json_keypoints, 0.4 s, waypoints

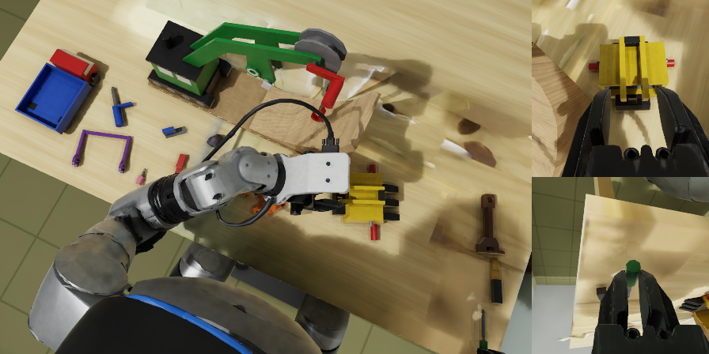R 133 -362 40, 31 24 -92, -29 95 15, 10. L 255 -55 97, 33 -74 -58, -91 -41 0, 38. Camera 107 -5 712, 19 9 -98, 43 -90 0
{"right": {"points": [96.1, -391.2, 150.6, 137.6, -376.5, 37.9, 128.8, -347.8, 42.6]}, "left": {"points": [216.3, 34.1, 167.1, 229.0, -66.8, 97.1, 282.0, -43.3, 96.9]}}

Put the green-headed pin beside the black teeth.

{"right": {"points": [100.6, -367.5, 150.8, 144.7, -356.6, 39.3, 143.5, -336.9, 42.5]}, "left": {"points": [227.4, 97.7, 164.7, 239.8, -4.2, 96.1, 293.2, 19.0, 96.0]}}
